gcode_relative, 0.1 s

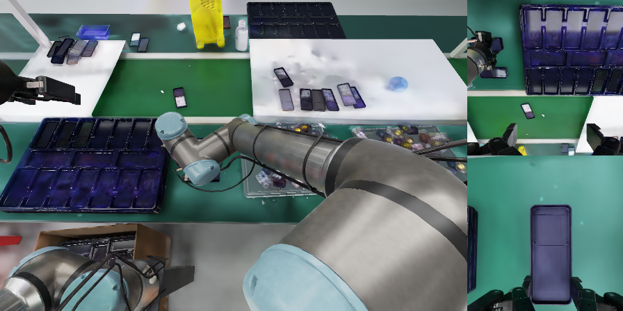R 376 157 41, 0 0 -100, -100 0 0, 52. L 374 370 436, 49 1 -87, -1 100 0, 88. Camera 77 2 762, 46 0 -89, 0 -100 0

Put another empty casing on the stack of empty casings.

T1 G91 G1 X0.0 Y0.0 Z0.0 A0.0 B0.0 C0.0 S12.1
